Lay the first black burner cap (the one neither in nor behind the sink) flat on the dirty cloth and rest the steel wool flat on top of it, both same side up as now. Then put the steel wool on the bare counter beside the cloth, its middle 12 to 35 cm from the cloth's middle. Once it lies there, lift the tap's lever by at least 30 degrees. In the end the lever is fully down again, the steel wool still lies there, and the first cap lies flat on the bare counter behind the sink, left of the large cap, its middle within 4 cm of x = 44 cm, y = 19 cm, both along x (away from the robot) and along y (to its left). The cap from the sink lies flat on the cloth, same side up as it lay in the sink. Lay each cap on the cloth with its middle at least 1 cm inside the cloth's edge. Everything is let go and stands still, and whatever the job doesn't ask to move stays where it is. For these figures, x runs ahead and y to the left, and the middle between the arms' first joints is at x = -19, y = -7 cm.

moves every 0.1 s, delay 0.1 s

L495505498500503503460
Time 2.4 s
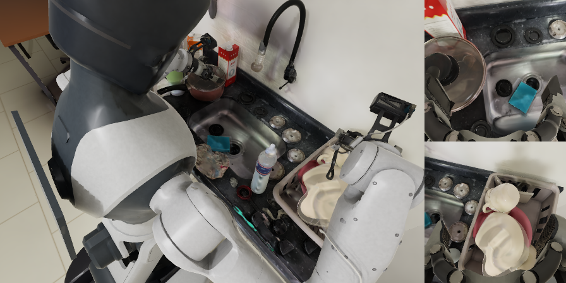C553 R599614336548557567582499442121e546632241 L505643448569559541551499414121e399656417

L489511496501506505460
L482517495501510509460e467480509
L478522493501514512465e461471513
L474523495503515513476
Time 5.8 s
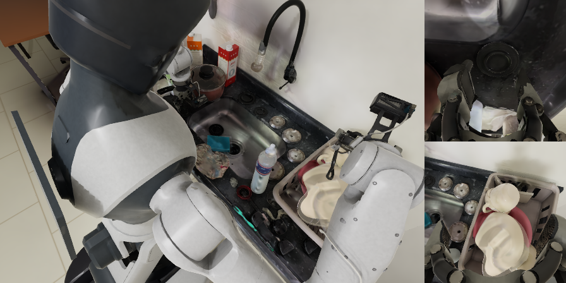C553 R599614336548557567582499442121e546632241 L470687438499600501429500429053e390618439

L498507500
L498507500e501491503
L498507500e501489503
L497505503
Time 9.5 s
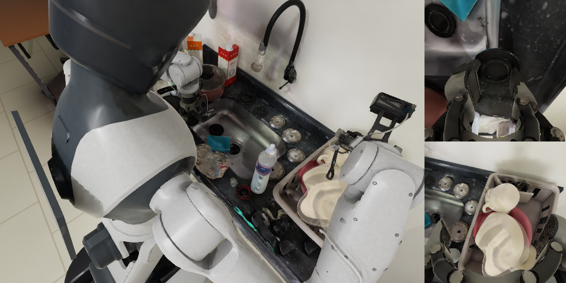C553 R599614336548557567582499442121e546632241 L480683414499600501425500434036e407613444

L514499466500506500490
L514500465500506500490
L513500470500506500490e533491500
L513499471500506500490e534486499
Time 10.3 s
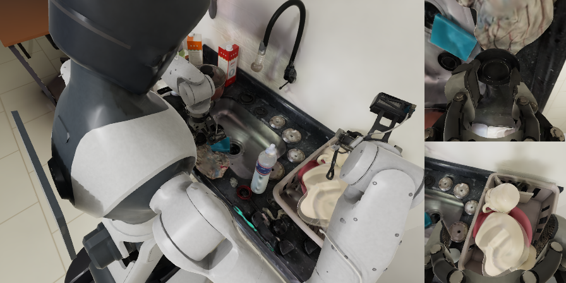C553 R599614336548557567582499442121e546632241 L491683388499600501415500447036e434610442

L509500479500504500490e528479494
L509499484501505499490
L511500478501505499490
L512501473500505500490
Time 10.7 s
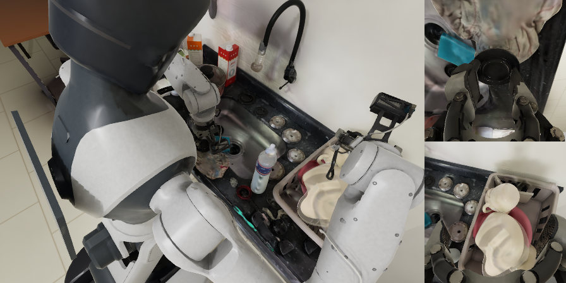C553 R599614336548557567582499442121e546632241 L494683379499600502412500452036e444606439

L511503477500504500490e528484486
L506502486e520477490
L505503493501502500490
L506506491
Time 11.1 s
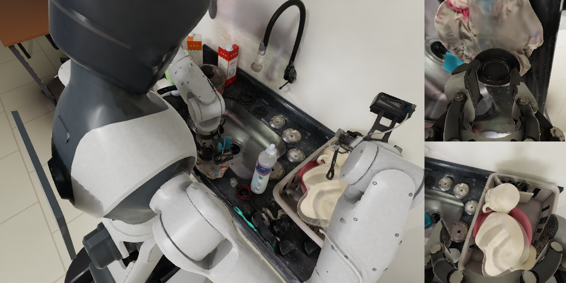C553 R599614336548557567582499442121e546632241 L498684371499600501410500457036e453602434

L505506489500501500490e515487490
L503507493e512483491
L503506499
L501506498
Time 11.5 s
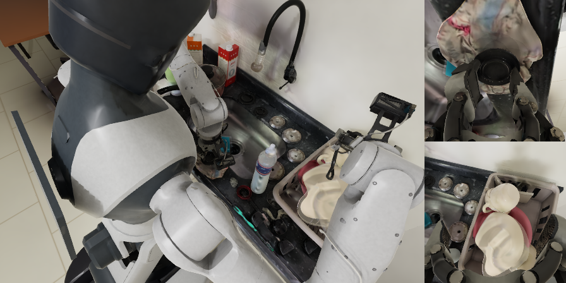C553 R599614336548557567582499442121e546632241 L499686368499600501409499458036e458598431

L502505497
L501506497e506490494
L501506497e507488494
L501505500
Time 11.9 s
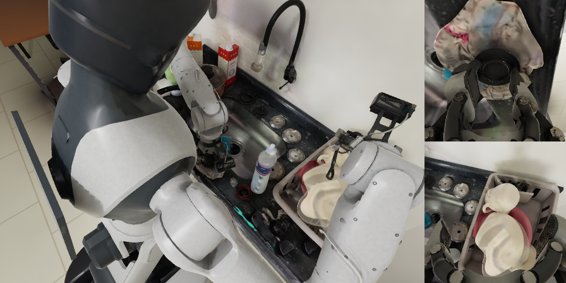C553 R599614336548557567582499442121e546632241 L500689367499600501409499458036e460597430

L501503500
hold
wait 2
L501500499500500499514
L501500499500500499508
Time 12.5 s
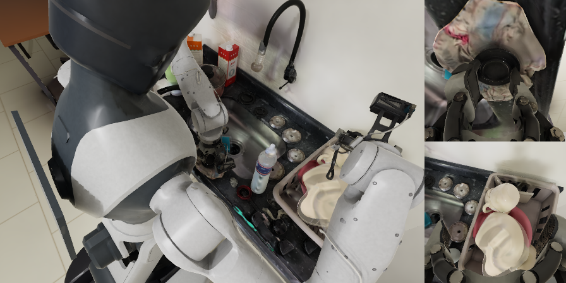C553 R599614336548557567582499442121e546632241 L500690367499600502409500458037e461596429

L499500499500501500506
hold
hold
hold
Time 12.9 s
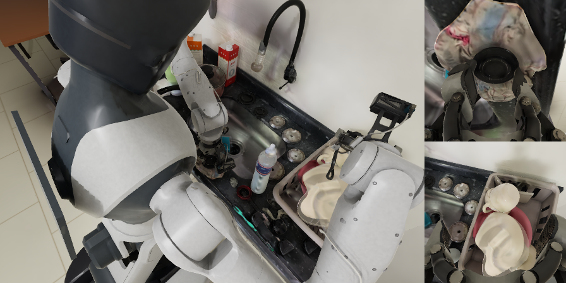C553 R599614336548557567582499442121e546632241 L500690367499600502409500458044e461596429

L504493496
L508486492
L518489485
L524496479
L524500477e523497476
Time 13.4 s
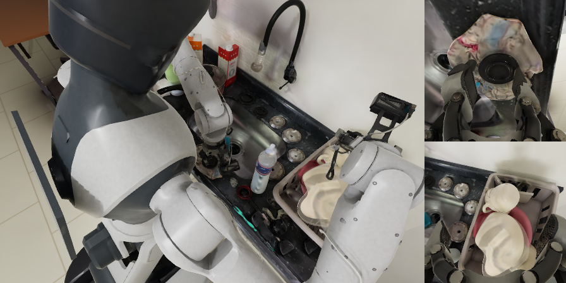C553 R599614336548557567582499442121e546632241 L504687362499600502409500458044e465595425

L523501478e521497476
L522502482
L520502482
L517502483499501500500
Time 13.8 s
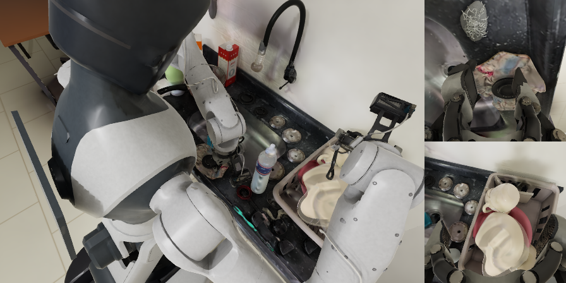C553 R599614336548557567582499442121e546632241 L514687353499600502409500458044e473595415

L515501486
L509501492e507495488
L508500492e507493488
L509500494
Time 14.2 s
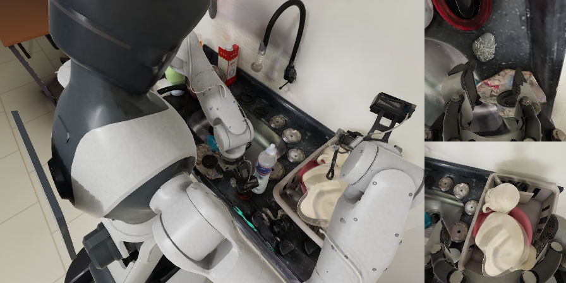C553 R599614336548557567582499442121e546632241 L518688348499600501409500459044e477596410

L509500494
L507501495
L505501495
L504500495
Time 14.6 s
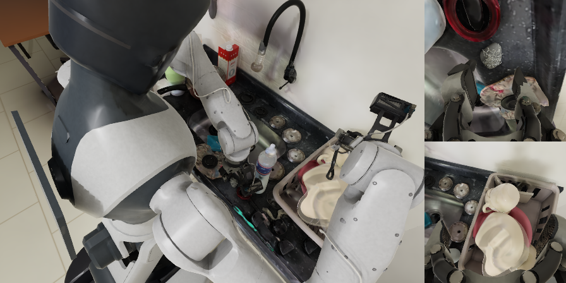C553 R599614336548557567582499442121e546632241 L521688346500600501409500459044e479596407

L504500496
L504500496
L504500496
L504500497
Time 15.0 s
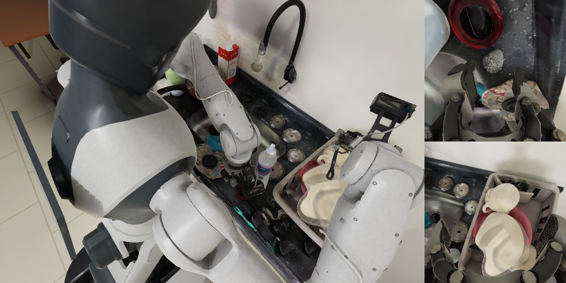C553 R599614336548557567582499442121e546632241 L523689344500600501409500459044e480596405

L502499498
hold
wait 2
L501502500
L501504501500498501500
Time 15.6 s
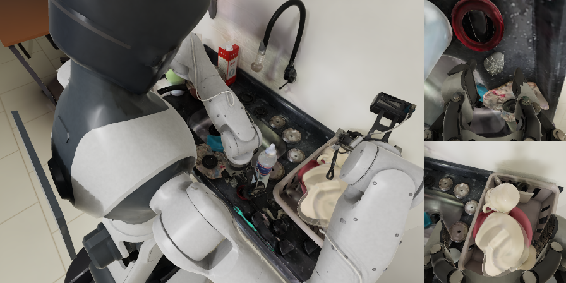C553 R599614336548557567582499442121e546632241 L523689344500600501409500459044e480597405

L500506502
L500504502
L500505502500499500500
L501506502
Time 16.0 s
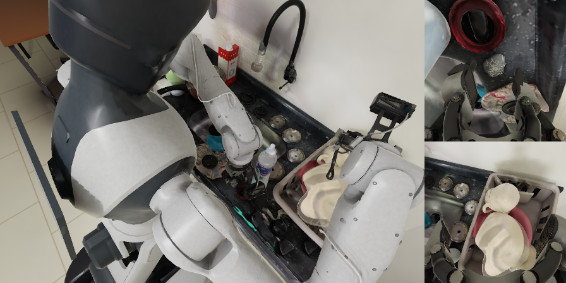C553 R599614336548557567582499442121e546632241 L523690344498600501409499458044e480598404

L500507502
L501504501
L501504501
L501505501
